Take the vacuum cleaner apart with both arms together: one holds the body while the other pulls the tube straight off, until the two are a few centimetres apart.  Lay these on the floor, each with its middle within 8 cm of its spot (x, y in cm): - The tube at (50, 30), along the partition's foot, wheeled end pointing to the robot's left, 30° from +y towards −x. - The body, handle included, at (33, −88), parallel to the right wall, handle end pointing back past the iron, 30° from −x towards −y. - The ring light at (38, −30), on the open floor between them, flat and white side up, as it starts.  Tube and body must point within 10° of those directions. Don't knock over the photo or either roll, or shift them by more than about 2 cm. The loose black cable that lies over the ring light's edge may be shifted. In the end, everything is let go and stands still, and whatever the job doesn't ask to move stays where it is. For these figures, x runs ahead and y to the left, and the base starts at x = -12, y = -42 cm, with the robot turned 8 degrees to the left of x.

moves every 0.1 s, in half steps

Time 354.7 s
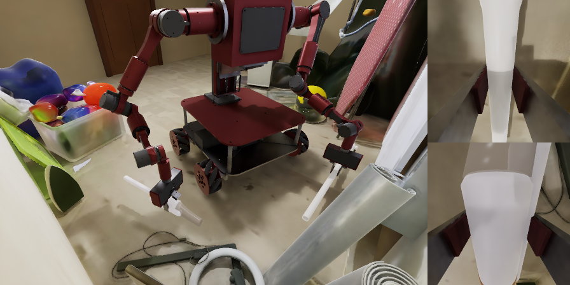C535 R448694407500600501455501411056e398603465 L660698464500600500574500433026e610599519 E500568

hold
hold
R472502500500504500490 L500508500
R446506501500506500490 L501518498
R414508500499510502490 L503526499
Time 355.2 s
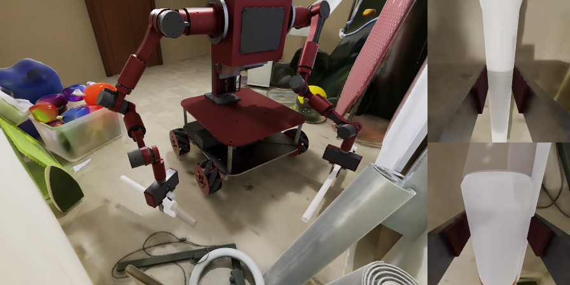C535 R440694406501600500452501412056e394600466 L660701465499600500574501433026e611599519 E500568

R392508502500512500490 L503530499498502499490
R382508503502512501490 L502534501
R380510503502514501490 L500536500
R378510502500514500490 L500532500
